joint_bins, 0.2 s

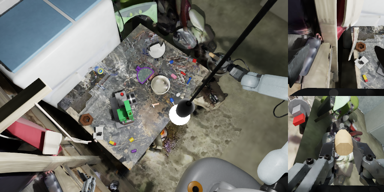R joints -59 -32 -24 100 81 17 21, 446 -733 111, 81 -43 -40, -7 -75 66, 23. L joints 79 52 -68 -90 -151 34 -26, 659 217 439, 82 -11 -56, -15 -99 -1, 92. Camera 483 17 1099, 17 -28 -94, -85 -53 0

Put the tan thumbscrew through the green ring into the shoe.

90 115 157 126 90 122 163 33 128 128 128 128 128 128 128 255
